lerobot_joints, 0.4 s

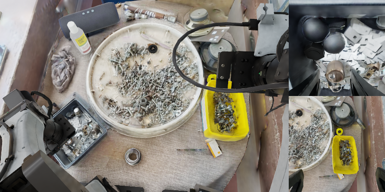R joints -13 76 97 -84 -6 -12, 271 -170 317, 47 0 -88, 1 -100 1, 98. L joints 45 84 44 -51 0 -5, 153 280 41, 0 0 -100, 77 -64 0, 43. Camera 58 1 718, 35 6 -93, 8 -100 -4
{"right_j1.pos": -13.1, "right_j2.pos": 76.1, "right_j3.pos": 97.5, "right_j4.pos": -83.8, "right_j5.pos": -5.8, "right_j6.pos": -12.1, "right_grip.pos": 100, "left_j1.pos": 45.1, "left_j2.pos": 83.6, "left_j3.pos": 44.2, "left_j4.pos": -50.9, "left_j5.pos": 0.1, "left_j6.pos": -4.7, "left_grip.pos": 44}

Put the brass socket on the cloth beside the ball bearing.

{"right_j1.pos": -13.1, "right_j2.pos": 76.1, "right_j3.pos": 97.5, "right_j4.pos": -83.8, "right_j5.pos": -5.8, "right_j6.pos": -12.1, "right_grip.pos": 100, "left_j1.pos": 44.8, "left_j2.pos": 84.8, "left_j3.pos": 41.7, "left_j4.pos": -47.9, "left_j5.pos": 0.1, "left_j6.pos": -5.0, "left_grip.pos": 43}
